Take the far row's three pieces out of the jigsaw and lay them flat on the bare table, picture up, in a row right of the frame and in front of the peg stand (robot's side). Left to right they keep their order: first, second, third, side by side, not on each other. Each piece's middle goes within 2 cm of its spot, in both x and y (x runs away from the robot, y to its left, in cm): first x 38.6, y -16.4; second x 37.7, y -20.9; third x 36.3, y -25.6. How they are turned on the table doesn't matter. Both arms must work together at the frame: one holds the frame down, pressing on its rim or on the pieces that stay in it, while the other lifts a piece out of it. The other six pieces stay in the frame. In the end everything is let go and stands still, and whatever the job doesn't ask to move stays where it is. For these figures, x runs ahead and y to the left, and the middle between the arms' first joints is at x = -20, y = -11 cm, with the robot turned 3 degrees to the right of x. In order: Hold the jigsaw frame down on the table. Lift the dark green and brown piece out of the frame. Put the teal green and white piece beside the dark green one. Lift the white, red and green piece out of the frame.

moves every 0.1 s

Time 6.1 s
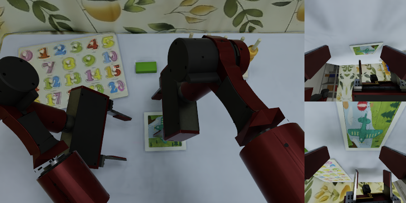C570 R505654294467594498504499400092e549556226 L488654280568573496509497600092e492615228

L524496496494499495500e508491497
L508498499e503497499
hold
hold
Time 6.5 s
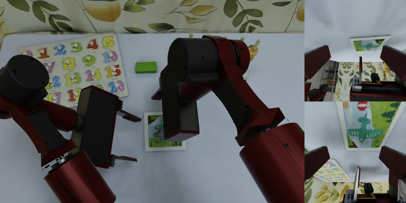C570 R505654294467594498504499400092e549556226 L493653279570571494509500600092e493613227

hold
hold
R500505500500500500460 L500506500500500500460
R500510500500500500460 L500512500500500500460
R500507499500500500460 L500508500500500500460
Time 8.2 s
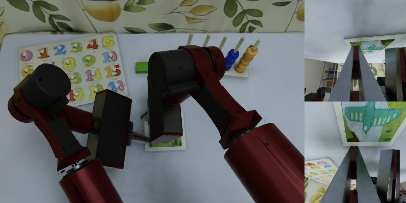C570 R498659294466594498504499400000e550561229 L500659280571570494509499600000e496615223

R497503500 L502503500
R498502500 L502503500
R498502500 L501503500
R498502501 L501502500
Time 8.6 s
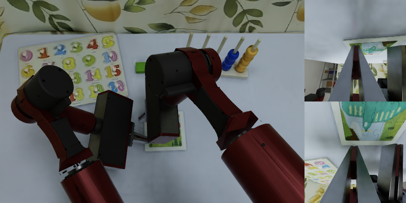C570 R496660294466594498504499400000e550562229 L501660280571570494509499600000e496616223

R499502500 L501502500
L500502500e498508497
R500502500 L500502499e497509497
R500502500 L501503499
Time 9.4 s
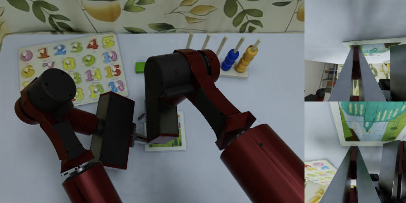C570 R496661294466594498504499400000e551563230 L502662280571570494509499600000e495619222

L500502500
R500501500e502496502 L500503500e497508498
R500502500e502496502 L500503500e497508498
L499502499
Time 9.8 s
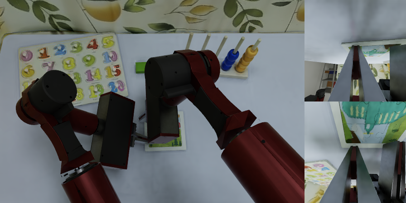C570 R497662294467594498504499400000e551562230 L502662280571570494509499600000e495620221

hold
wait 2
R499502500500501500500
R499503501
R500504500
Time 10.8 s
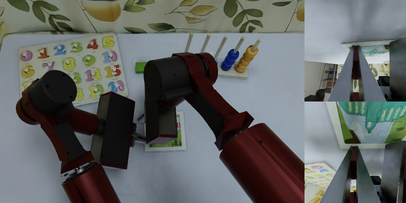C570 R496664294466594498503499400000e551563231 L502662280571570494509499600000e495620221

R502501499
R503501500
R504500500
R504500500
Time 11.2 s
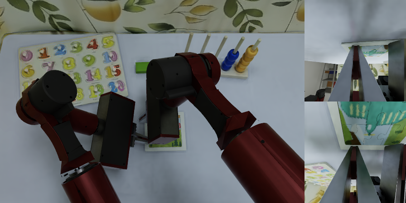C570 R497664294466594498503499400000e551563231 L502662280571570494509499600000e495620221

R504500500
R503501499
R502500500
R501499500
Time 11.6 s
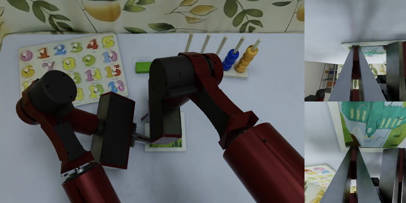C570 R498664294466594498503499400000e551562230 L502662280571570494509499600000e495620221

R501498500
R502498500
R502498500
R501497500
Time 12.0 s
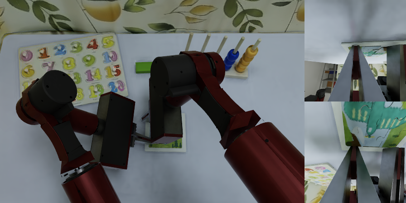C570 R499663295466594498503499400000e551561230 L502662280571570494509499600000e495620221

R501497499e502493501
R501498500e503494502
R500499502
R501500503
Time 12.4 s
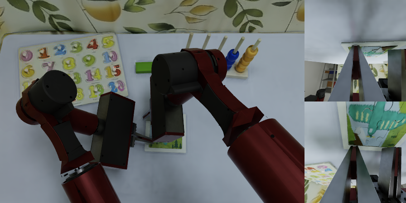C570 R499662295466594498503500400000e552560231 L502662280571570494509499600000e495620221

R501499502
R501500502
R501500502
R501500502
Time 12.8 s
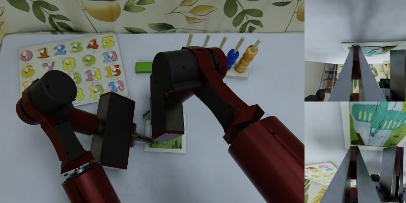C570 R499662296466594499503500400000e553560232 L502662280571570494509499600000e495620221

R500501502
R500502501
R500503500
R499502500
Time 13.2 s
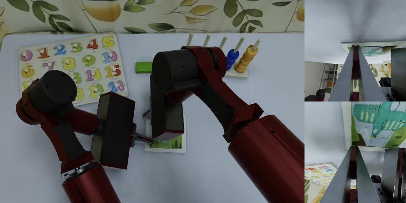C570 R499662296466594498503499400000e553561233 L502662280571570494509499600000e495620221

R497501500
R496500500
R496498500
R498499499
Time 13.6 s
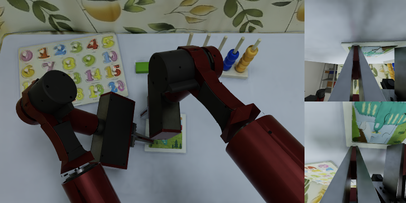C570 R498662297466594499503500400000e553562233 L502662280571570494509499600000e495620221

R500499499500502497540
R501498500500503493540
R503498500500503491526
R503498498500503491507
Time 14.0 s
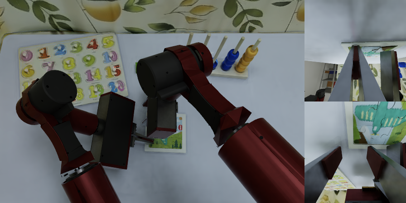C570 R499661297476597500497500400046e552564232 L502662280571570494509499600000e495620221

R503499498500502494500
R502500498500501496500
R502500498500501496500
R502501498500501496500
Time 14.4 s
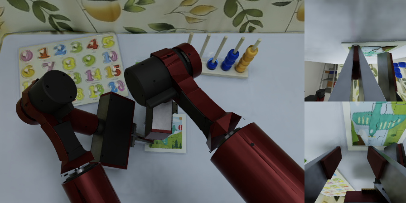C570 R500661297483598501495500400047e552566232 L502662280571570494509499600000e495620221

R502501499500501497500
R502500499500501498500
R502500499500501497500
R502500499500501497500
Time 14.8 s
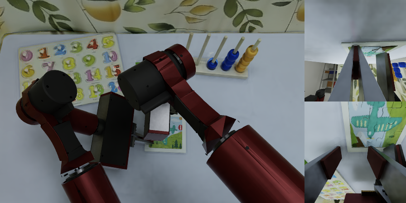C570 R501661296487599502493501400047e552568232 L502662280571570494509499600000e495620221

R502501498500501498500
R503501498500501497500
R502500498499501497500
R502500499
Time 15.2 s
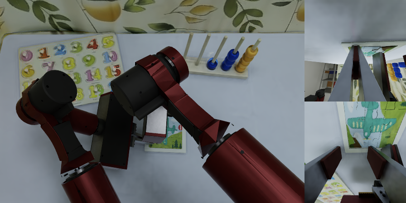C570 R501661295490600502492501400047e552569232 L502662280571570494509499600000e495620221

hold
hold
hold
hold
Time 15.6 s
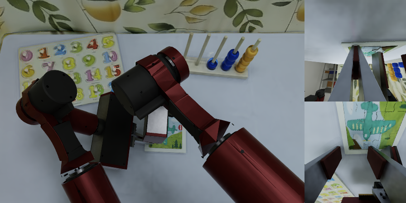C570 R502661295491600501492500400047e552569232 L502662280571570494509499600000e495620221

R498499500500500501460
R496498500501499503460 L500501500
R496498500501499505478
R497497501500500505492 L500501500
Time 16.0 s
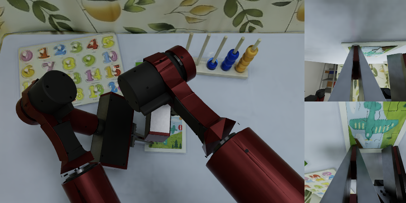C570 R501660296486599502493501400000e551566231 L502663280571570494509499600000e495620221

R497498500500500504500
R498499500500500504500
R497498499500499505500
R497499500500499504500 Le497507498
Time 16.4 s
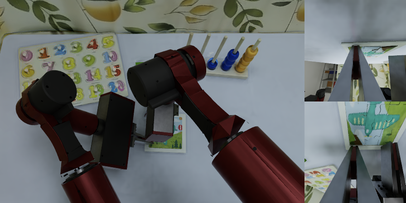C570 R500660295480598501494500400000e550563230 L502663280571570494509499600000e494621221

R498500500501500504500 Le497508498
R498500500501500506500
R499501501500500506500
R498501500500499506500
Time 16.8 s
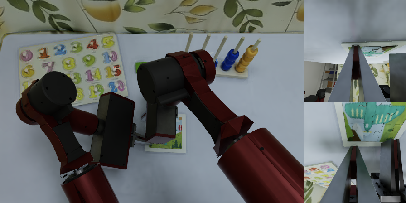C570 R498660295471596501496500400000e550560228 L502663280571570494510498600000e494622221

R499501500500499506500
R500501500500500505500
R501502500
R500503500 Le496508498
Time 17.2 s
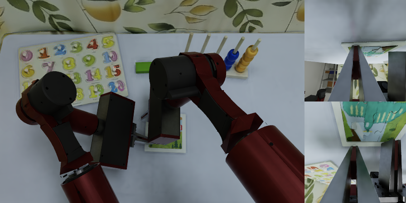C570 R498661294466594501496499400000e551558229 L502663280571570494510498600000e494622221

R500503500 Le496509498
R501502501
R500502500
R500502500
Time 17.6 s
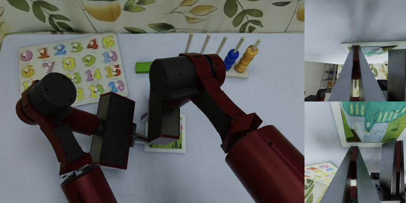C570 R498662294466594501496499400000e551558229 L502663280571570494510498600000e493624221

R500502500e503498503
Re503497503
hold
Le497507498
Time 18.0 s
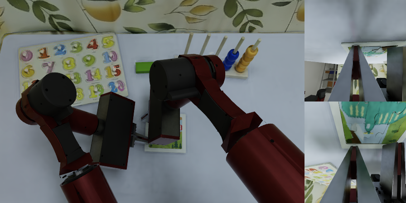C570 R498662294466594501496499400000e551558230 L502663280571570494510499600000e493624221

Le497507498
hold
hold
hold
R499502500
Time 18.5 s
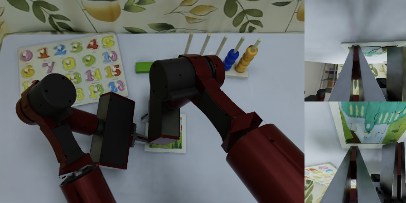C570 R498662294466594501496499400000e551558230 L502663280571570494510498600000e492625220

R498503501500501500500
R498503501
R499503500
R500503500
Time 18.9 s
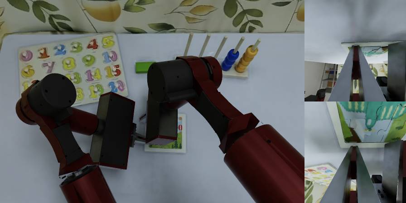C570 R497663294465594501495499400000e551559230 L502663280571570494510498600000e492625220

R501502500
R502501499
R502500500
R503500500
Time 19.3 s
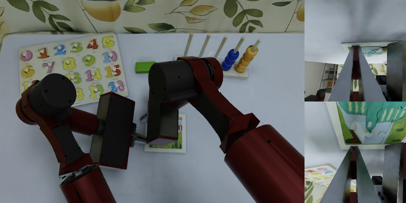C570 R497664294465594501495499400000e551559230 L502663280571570494510498600000e492625220

R504501500
R504500500
R504500500
R503500499
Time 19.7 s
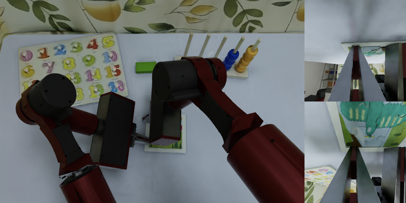C570 R499664294465594501495499400000e551558230 L502663280571570494510498600000e492625220

R502500499
R502499500
R502498500
R501497500
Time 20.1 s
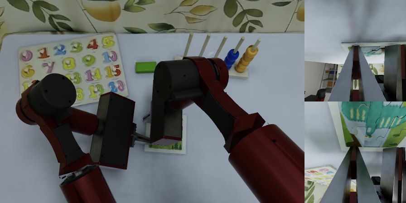C570 R499663294465594501495499400000e551557230 L502663280571570494510498600000e492625220

R501497500
R502498500
R502497500
R502498500
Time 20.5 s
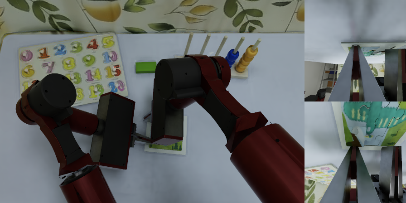C570 R500662294465594501495499400000e552557230 L502663280571570494510498600000e492625220

R502499502
R501500502e504497505
R501500502
R501499503
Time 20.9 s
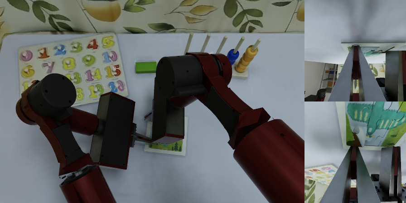C570 R500662295465594501495499400000e553556231 L502663280571570494510498600000e492625220

R501500503
R501500502
R501500502
R501502501
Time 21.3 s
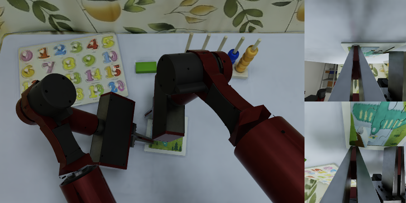C570 R500662296465594501495499400000e553556232 L502663280571570494510498600000e492625220

R500503501
R498502500
R498501500
R497499500
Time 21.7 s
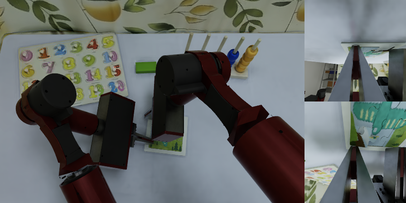C570 R500662297465594501495499400000e553557232 L502663280571570494510498600000e492625220

R496498501
R496499501
R499499500500501496540
R501498499499503492540
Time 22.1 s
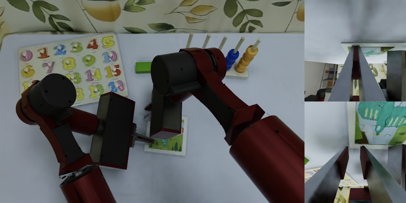C570 R500661298469595502492500400031e553559232 L502663280571570494510498600000e492625220

R502498498499503491527
R502499498500502492507
R502499499500501494500
R502500498499501496500
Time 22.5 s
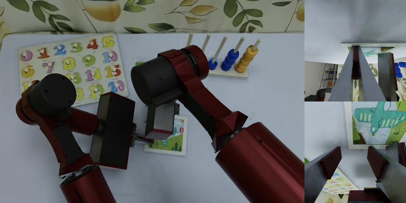C570 R501661297480598502489500401047e552562231 L502663280571570494510498600000e492625220

R502500498499502496500
R502500499500502496500
R502500499500501497500
R502500499500501497500
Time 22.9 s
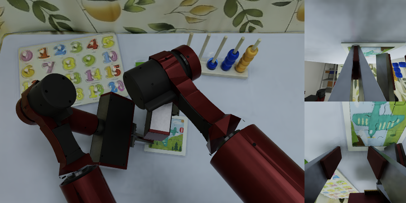C570 R502661297484599502487500401047e552564231 L502663280571570494510498600000e492625220

R502500499500501497500
R502500498499501497500
R502501498499501497500
R502501499
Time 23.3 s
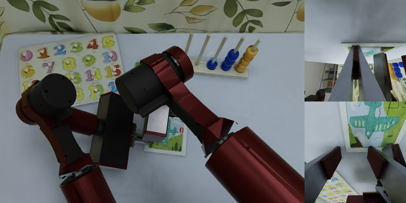C570 R502661296489599502485500401047e552567232 L502663280571570494510498600000e492625220

R502500499500501497500
R503500499500501497500
R502501499500500498500
hold
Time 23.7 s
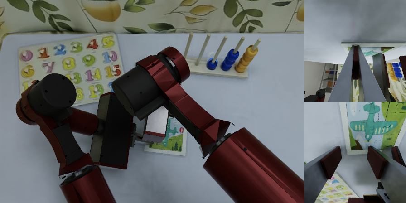C570 R503661296493600502484501401047e552568232 L502663280571570494510498600000e492625220

hold
hold
hold
R498499499500500502460
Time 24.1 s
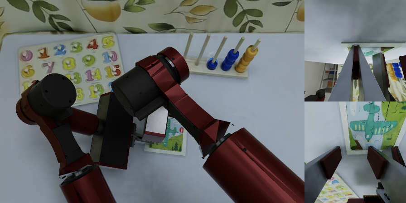C570 R503661296493600502484501401047e552568232 L502663280571570494510498600000e492625220

R496498499500500504460
R496497500501499505477
R495497499501499505491
R496498500500500504500
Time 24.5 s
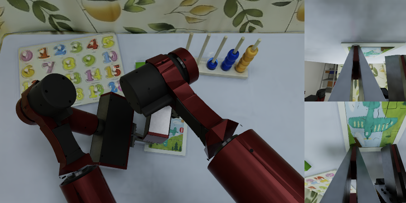C570 R502660295486599502485500401000e550563230 L502663280571570494510498600000e492625220

R497499500501499504500
R497499499501499505500
R498499500500500504500
R497499500501499505500
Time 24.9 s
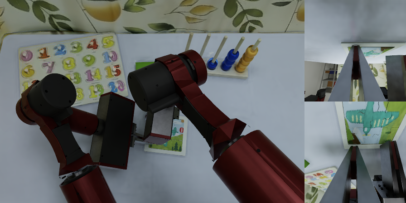C570 R501660295479598503486500401000e550560228 L502663280571570494510498600000e492625220

R497500500501499507500
R499500500500500504500
R499500500501500503500
R498501500501499505500
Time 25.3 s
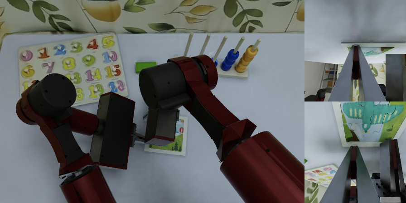C570 R499660294473596503488500401000e550557227 L502663280571570494510498600000e492625220

R499501500500499504500
R500501500500500503500
R500501501501500504500
R500502500
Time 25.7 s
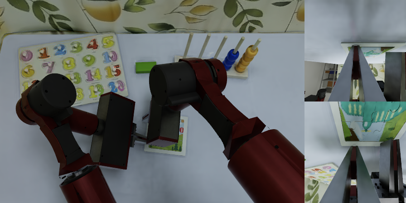C570 R499661294467594504489500401000e551555228 L502663280571570494510498600000e492625220

R500502500e504498504
R499502500e504499505
R500502501
R500502500
